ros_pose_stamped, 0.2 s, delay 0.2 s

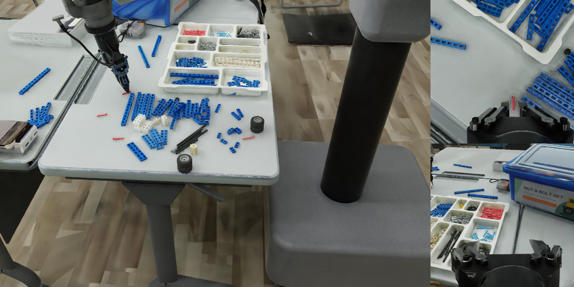R 290 -334 122, 78 19 -60, 23 -97 -1, 88. L 608 74 14, -14 -10 -98, -60 80 0, 13. Camera 326 934 568, 5 -77 -64, -100 -7 0
right_pose: {position: {x: 0.2899, y: -0.3343, z: 0.1218}, orientation: {x: -0.888, y: -0.103, z: -0.444, w: 0.058}}
right_gripper: {position: 0.0878}
left_pose: {position: {x: 0.6085, y: 0.0736, z: 0.0142}, orientation: {x: 0.315, y: -0.945, z: 0.027, w: 0.086}}
left_gripper: {position: 0.0134}

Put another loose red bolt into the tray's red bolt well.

left_pose: {position: {x: 0.6082, y: 0.0749, z: 0.0067}, orientation: {x: 0.314, y: -0.945, z: 0.025, w: 0.085}}
left_gripper: {position: 0.0141}
